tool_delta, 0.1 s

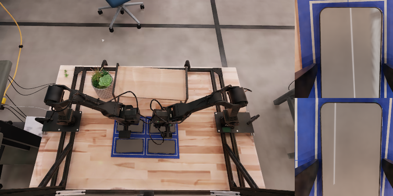R 95 1009 284, -26 97 -1, -2 0 100, 78. L -92 1008 288, 25 97 -2, -6 0 -100, 79. Camera 1028, 1 91 42, 100 -1 0

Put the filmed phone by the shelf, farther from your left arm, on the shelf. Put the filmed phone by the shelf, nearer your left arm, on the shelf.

R499499501500500500482 L499500502500500500481
